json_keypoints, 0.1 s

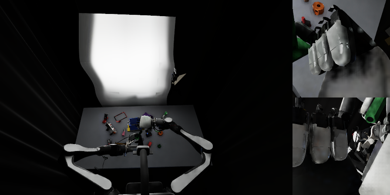R 417 -15 194, -26 34 -90, -28 -92 -27, 46, tips 30 110 76, 33 39 82, 25 75 10, 40 75 -2, 55 74 -17. L 380 19 161, 85 -9 -52, -31 -88 -36, 15, tips 35 -93 67, 35 -51 70, 16 -73 11, 30 -72 -4, 44 -72 -18. Camera -43 -9 1192, 62 -3 -79, -2 -100 3
{"right": {"points": [447.6, -55.6, 302.8, 425.6, 15.8, 203.3, 407.5, -45.0, 185.5], "thumb": [30.1, 109.9, 75.5], "index": [32.5, 38.9, 82.3], "middle": [24.9, 74.9, 10.0], "ring": [40.0, 74.7, -1.8], "little": [55.1, 74.2, -17.4]}, "left": {"points": [278.3, 29.3, 222.9, 375.0, 3.8, 154.5, 385.8, 34.3, 167.2], "thumb": [35.3, -92.6, 67.3], "index": [34.5, -50.5, 69.7], "middle": [16.3, -72.8, 11.0], "ring": [30.4, -72.4, -3.6], "little": [43.8, -71.8, -17.8]}}

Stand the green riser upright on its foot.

{"right": {"points": [426.1, -60.0, 315.4, 404.4, 12.3, 218.6, 389.1, -33.7, 201.4], "thumb": [30.9, 104.1, 74.8], "index": [32.8, 44.1, 81.1]}, "left": {"points": [278.3, 29.3, 222.9, 377.3, 10.3, 157.2, 383.5, 27.9, 164.5], "thumb": [35.3, -92.7, 67.3]}}
